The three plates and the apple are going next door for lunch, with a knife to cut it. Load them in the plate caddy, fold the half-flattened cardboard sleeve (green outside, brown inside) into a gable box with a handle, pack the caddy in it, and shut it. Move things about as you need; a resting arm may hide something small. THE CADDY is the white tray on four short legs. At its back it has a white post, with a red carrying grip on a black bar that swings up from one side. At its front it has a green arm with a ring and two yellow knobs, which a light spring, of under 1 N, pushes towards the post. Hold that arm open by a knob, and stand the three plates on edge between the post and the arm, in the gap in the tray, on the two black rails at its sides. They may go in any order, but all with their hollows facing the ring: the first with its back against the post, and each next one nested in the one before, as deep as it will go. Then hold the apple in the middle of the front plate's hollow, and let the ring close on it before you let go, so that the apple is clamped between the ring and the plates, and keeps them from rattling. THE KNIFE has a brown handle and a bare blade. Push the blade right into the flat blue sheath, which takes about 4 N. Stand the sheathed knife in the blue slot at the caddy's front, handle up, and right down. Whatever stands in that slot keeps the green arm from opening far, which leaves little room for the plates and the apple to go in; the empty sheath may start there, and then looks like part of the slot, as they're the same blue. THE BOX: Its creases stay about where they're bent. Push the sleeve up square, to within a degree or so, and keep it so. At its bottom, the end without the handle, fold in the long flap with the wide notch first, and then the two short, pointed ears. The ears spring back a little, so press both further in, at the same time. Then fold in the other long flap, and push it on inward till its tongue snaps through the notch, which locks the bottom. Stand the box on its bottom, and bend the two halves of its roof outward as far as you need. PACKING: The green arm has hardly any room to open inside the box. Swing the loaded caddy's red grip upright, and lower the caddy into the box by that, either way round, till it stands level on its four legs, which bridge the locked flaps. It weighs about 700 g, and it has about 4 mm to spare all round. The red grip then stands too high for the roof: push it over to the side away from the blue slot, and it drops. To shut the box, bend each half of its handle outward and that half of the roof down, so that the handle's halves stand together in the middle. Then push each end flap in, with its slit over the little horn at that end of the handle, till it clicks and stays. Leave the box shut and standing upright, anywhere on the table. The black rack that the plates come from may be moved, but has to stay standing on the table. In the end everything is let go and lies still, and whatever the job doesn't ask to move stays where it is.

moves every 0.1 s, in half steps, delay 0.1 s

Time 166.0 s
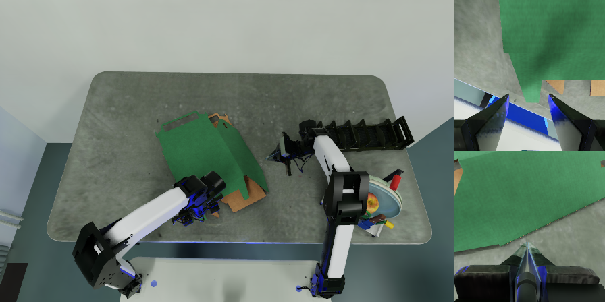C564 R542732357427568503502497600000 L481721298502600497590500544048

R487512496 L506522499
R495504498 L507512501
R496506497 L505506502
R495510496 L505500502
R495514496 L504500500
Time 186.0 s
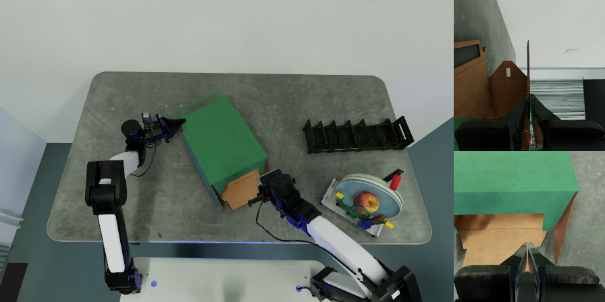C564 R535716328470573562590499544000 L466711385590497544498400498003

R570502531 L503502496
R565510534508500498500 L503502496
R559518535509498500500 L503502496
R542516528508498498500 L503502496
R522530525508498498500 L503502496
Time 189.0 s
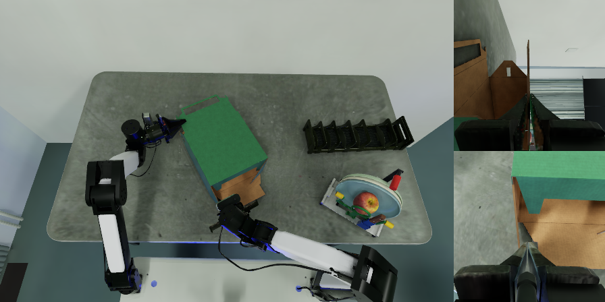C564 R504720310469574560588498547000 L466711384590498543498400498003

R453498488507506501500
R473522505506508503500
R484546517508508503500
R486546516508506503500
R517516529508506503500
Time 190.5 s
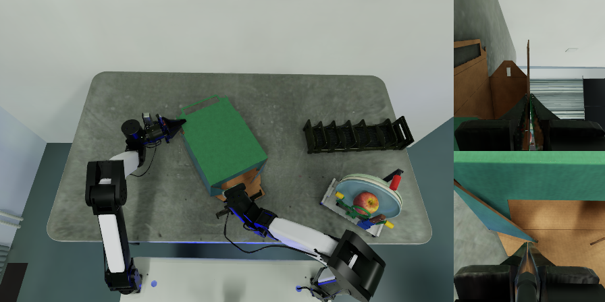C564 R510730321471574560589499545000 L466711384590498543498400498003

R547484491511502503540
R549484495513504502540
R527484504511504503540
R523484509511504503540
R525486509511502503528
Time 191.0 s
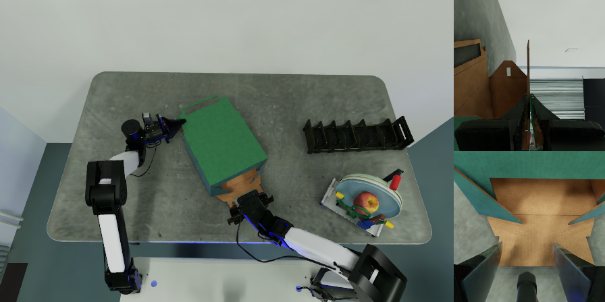C564 R519729317469572563589499545076 L466711384590498543498400498003

R527486509511502503511
R520486508511502503500
R516484510511502503500
R516486510510502502500
R516486510510504502500
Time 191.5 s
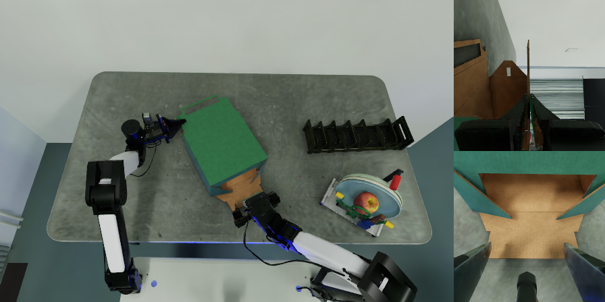C564 R524728316468569565589499545087 L466711384590498543498400498003

R518486509510504502500
R514486511510504502500
R507486510508502503500
R503488510507502501500
R503488510507502501500
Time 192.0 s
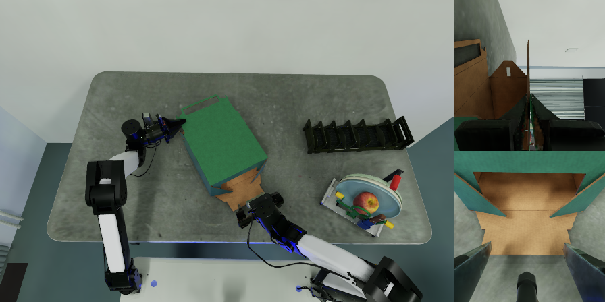C564 R526728316468568566589499545087 L466711384590498543498400498003

R504488512507504501500
R504488512505504502500
R503488510505504502500
R503488510507504501500
R503488510507504501500
R503488510507504501500
R504488512507504501500
R504488512507504501500
R503488510507504501500
R503488510507504501500
R492498536504504500500
R479508563502504499500 L499500498
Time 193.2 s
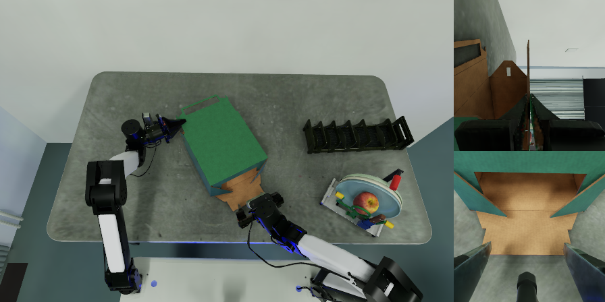C564 R526729317468569565589499545087 L466711384590498543498400498003

R475504565
R473498566505502502500 L497500499
R470500572 L495500498
R471496574506502499500
R473490566507502501500
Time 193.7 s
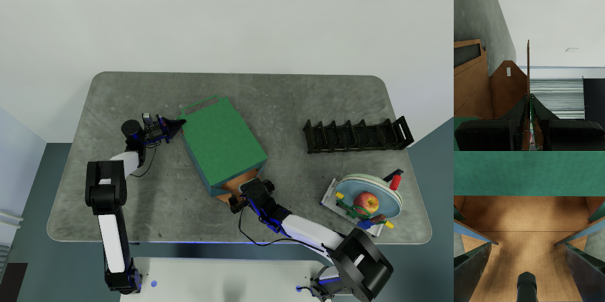C564 R520733330469571563589499545087 L466711384590498543498400498003

R475486565507502501500
R475486565507502501500
R486486546509502500500
R495484525510502502500
R511482492510502502500
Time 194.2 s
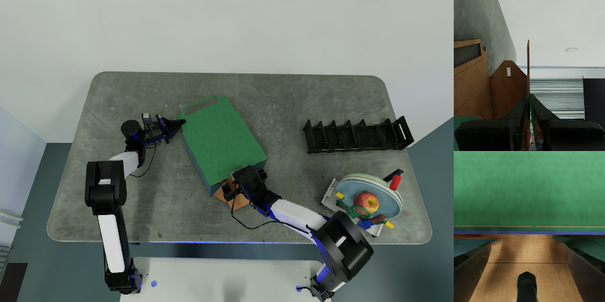C564 R515734339469572563589499545087 L466711384590498543498400498003

R524478465510502502500
R529480456507504501500
R531480455507506501500
R537484449507506501500
R534486453506506499500
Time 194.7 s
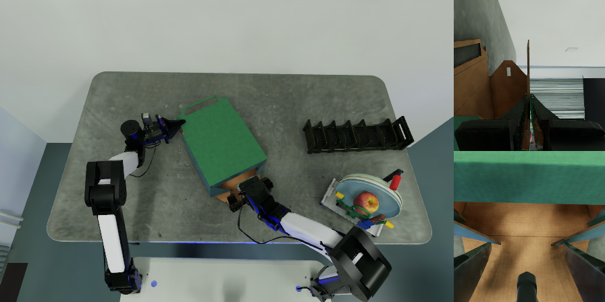C564 R521731326467570563589499547087 L466711384590498543498400498003

R534488453504506500500
R539490448504506500500
R533492456504506500500
R526518468506506499500
R525542474507506501500
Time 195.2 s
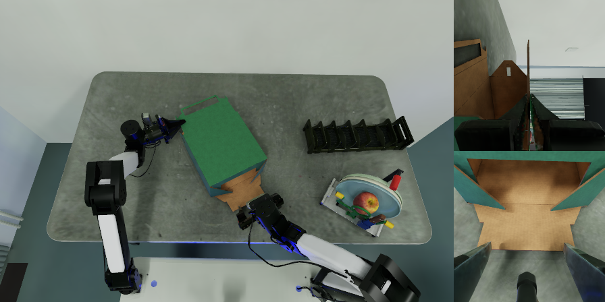C564 R527731314468570563588499547087 L466711384590498543498400498003

R517530489507506501500
R494502528509506504500
R479488556509506504500
R477460559514504506500
R478432552521502510500
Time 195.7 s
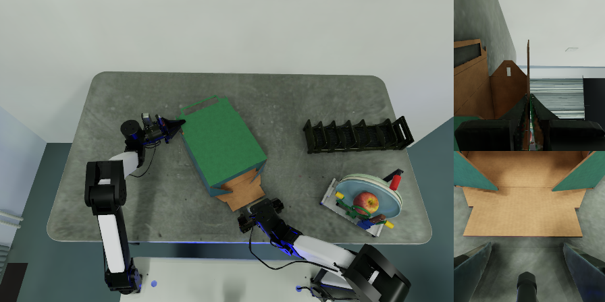C564 R527737315469570564589498546087 L466711384590498543498400498003

R486440539520502508500
R486444546523504509500
R482450552523504510500
R478446561527504513500
R476444562530504514500
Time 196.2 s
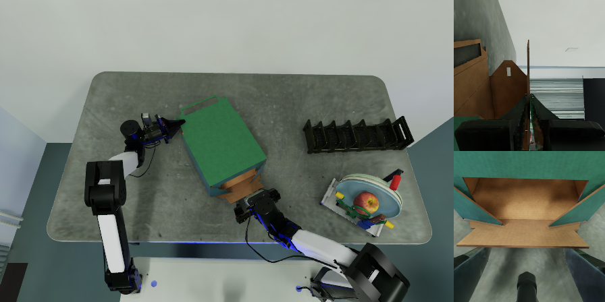C564 R523729323464561570589499546087 L465711384590498543498400499003

R474450568530506514500 L506500495
R476460567529506512500 L511500490
R477462564526506511500 L511500487
R479462563523506510500 L514500484
R480468558516506510500 L515500481
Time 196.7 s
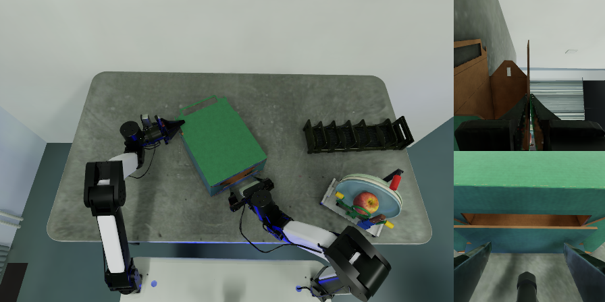C564 R518726333461551577589498546087 L465711383589498545498400499003

R481476555513504507500 L518500479
R481482555512504505500 L519500481500506500498
R481486555512506505500 L519500484502508499498
R489482540512506505500 L519500485500510500498
R498478526512506505500 L519498485500510500498
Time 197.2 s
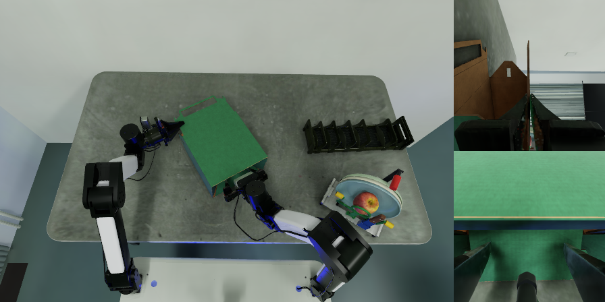C564 R513728342460549578589498546087 L465711382588498547498400498003

R503478519509506504500 L520500487500510500498
R505482518508506503500 L520498487502510499498
R520480490505506502500 L516498492502510499498
R533476463503506501500 L514500497500510500498
R532478458502506499500 L509500500500508500498
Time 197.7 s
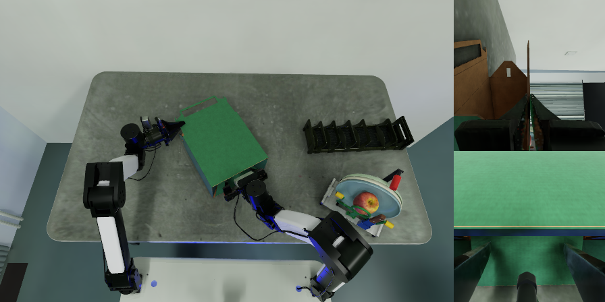C564 R514726340459547578588499547087 L466711382589498546498400499003

R535484455499508498500 L502500504
R536486452498506496500 L499500507
R533486456499506498500 L496500509
R522490477502506499500 L495500507
R520490483502506499500 L494500505
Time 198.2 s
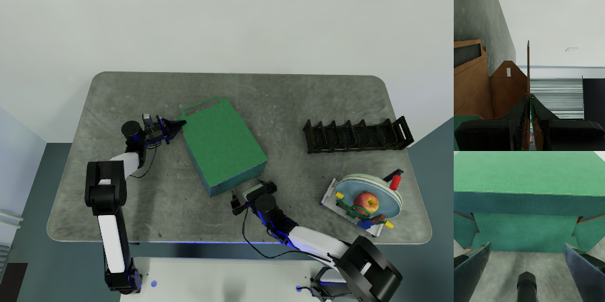C564 R520724327460551577588499547087 L467711383591498542498400499003

R520488483502506499500 L496500505
R519488481502506499500 L496500505
R518490486502506499500 L496500505
R518490491502506499500 L496500505
R514490493503506501500 L496500505
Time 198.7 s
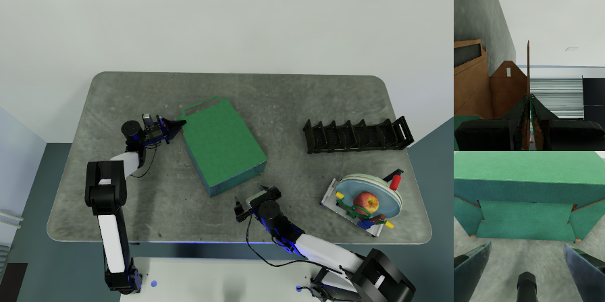C564 R523723322461553576588498547087 L467711383591498542498400499003

R514490493503506501500 L496500505
R512490494504506500500 L497500504
R513488495504506500500 L497500504
R511490499504506500500 L497500504
R509490504503506501500 L497500504
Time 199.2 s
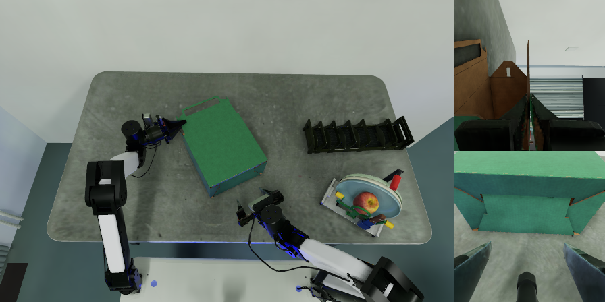C564 R525722319461553575588498547087 L467711383591498542498400499003

R508490507503506501500 L497500504
R506490508505506502500 L497500504
R505488509505506502500
R505486509505506502500
R505488509505506502500
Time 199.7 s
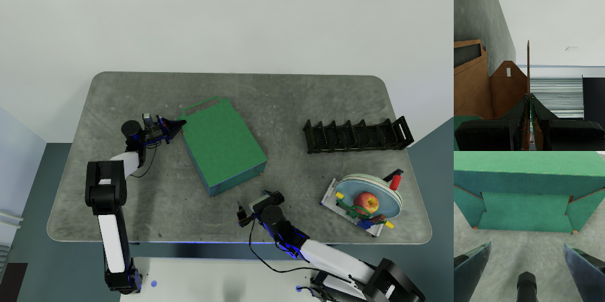C564 R525723318462554575589498546087 L467711383591498542498400499003

R505488509505506502500
R506486511506506503500
R506486511506506503500
R504486512506506503500
R505488509505506502500
R505488509505506502500
R505488509505506502500
R541456510505506502500
R577424510505506502500
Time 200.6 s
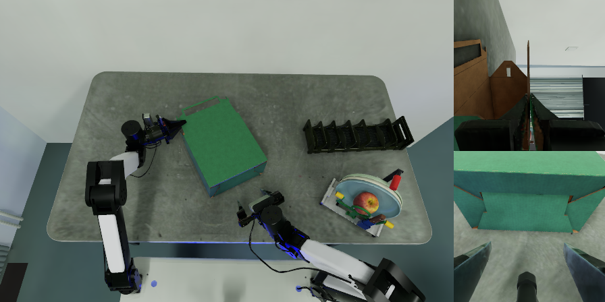C564 R526721319462554575589499546087 L467711383591497542498400499003

R593412506504504500500
R589420499503502496500
R588426495504508495460 L505472488510500506498
R586428496507516496460 L511446478519500510498
R585432494511528499471 L518424466528500515498
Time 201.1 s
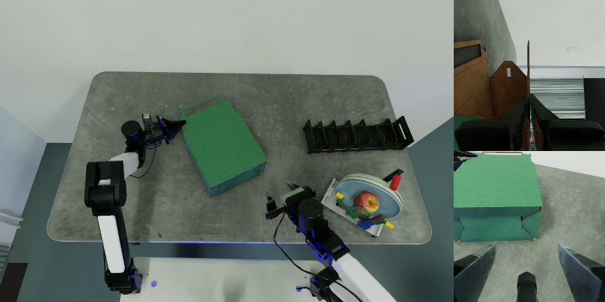C564 R548702320468550580592499538063 L466710382590499543500400498003

R585430494513534500491 L524406456535504516498
R589428497516540501500 L531398448540506515498
R591426498517544502500 L531400443541506515498
R590428496519544501500 L535402437542504516498
R591428493519544501500 L536402431543504518498
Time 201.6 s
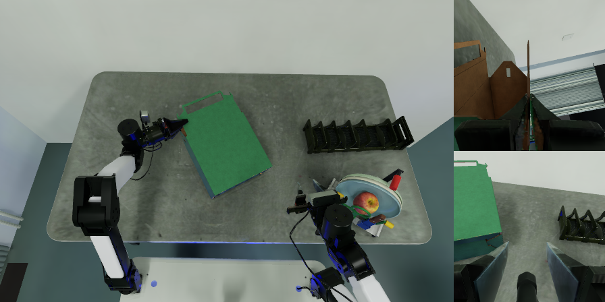C564 R569685318493539592600496509044 L472692372590500544514405473003

R596434489516544501500 L543404426544504520498
R595440484516544501500 L544410425544504520498
R603450473513544500500 L547416421546504519498
R611454467513546500500 L549420421545504517498
R614462459512546498500 L551426417546504519498
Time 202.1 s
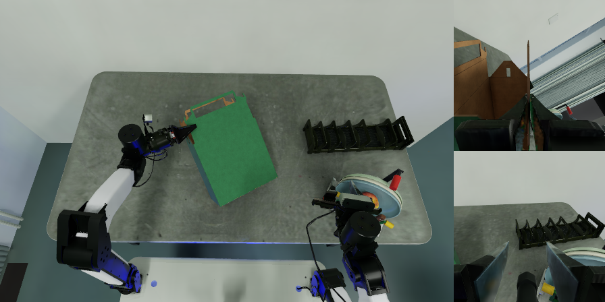C564 R593673312527530592596498472044 L482676356590502543527420447003

R611472453512542496500 L551432415546504519498
R611476449511540494500 L550442411548504518498
R611480449511540494500 L550450411548502518498
R564486471506522495500 L550458411545502517498
R520488492504506495500 L550466411545502517498
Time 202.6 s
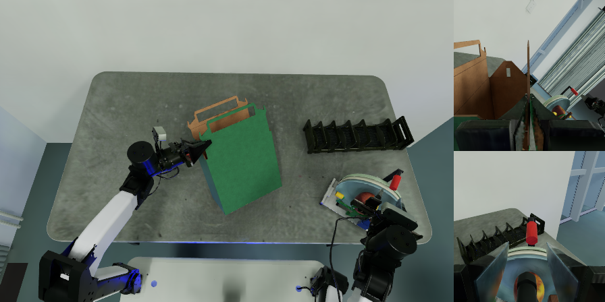C564 R618670300556524579581500442044 L494667337591504542537446425003

R500490500 L548474414542502516498
R502490499 L547480417542502516498
R504490498 L544488421540502515498
R504490498 L542494424539500514498
R504490498 L538500431536500513498
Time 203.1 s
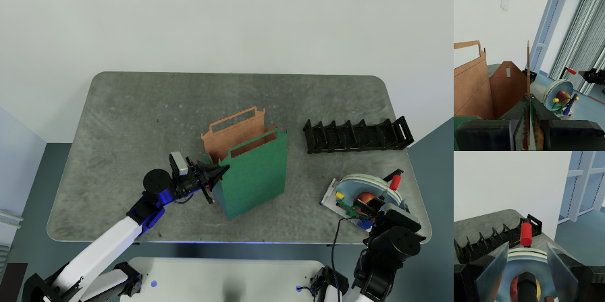C564 R618669301555524580582500443044 L506666320591505541541473413003

R504490498 L535504437536500513498
R504490498 L531506443533498512498
R504490498 L530508449531498508498
R502490499 L512498471520498503498
R504490498 L500486491510498497498
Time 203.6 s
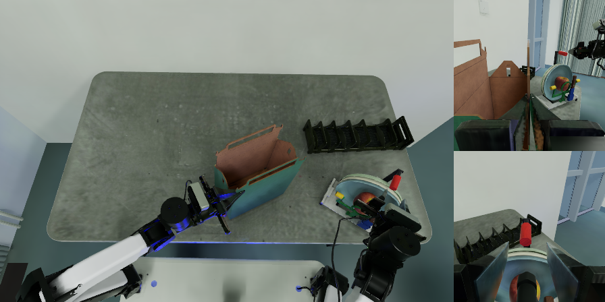C564 R618669301555524580582500443044 L515671305591506541541501409003

R502492499 L495480498504498495498
R502494499 L495480498
R502494499 L496480497
R502494499 L496480497
R501494497 L495480498
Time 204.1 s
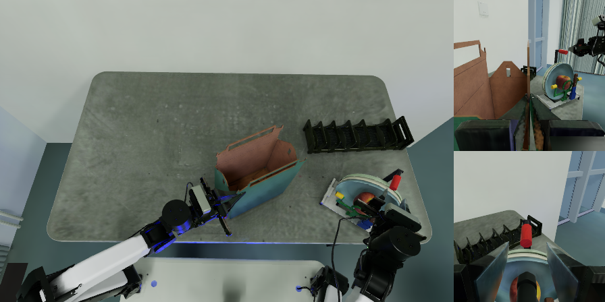C564 R618669301555523580582500443044 L515671305591506542542502409003

R502494499 L495480498
R502496499 L495480498
R502496499 L495480498
R502496499 L496480497
R504498498 L496482497
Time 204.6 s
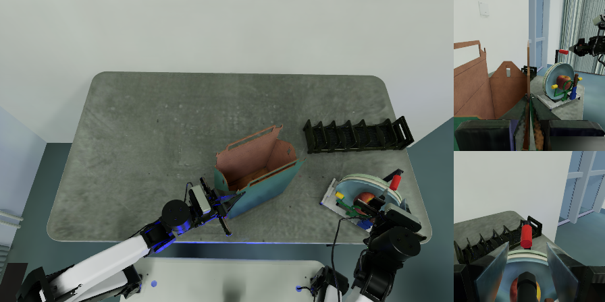C564 R618669301555523580582500443044 L515671305590506543543502410003

R504496498 L498484496
R502496499 L500484496
L500484496
L500484496
R501496497 L500484496
